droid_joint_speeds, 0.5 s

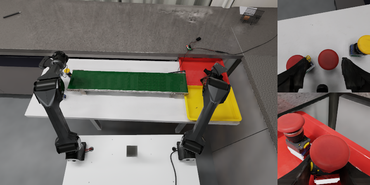R joints -23 132 -74 44 -32 -28, 485 -583 32, 60 -66 -46, -74 -68 2, 37. L joints 10 121 -91 41 57 -87, 430 487 110, 10 59 -80, 98 -21 -3, 48. Camera -153 -37 896, 50 0 -87, -1 -100 0

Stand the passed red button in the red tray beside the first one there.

[0.00, 0.00, 0.00, -0.02, -0.02, 0.02, 0.88, 0.03, 0.08, 0.02, 0.04, -0.10, -0.04, 0.44]
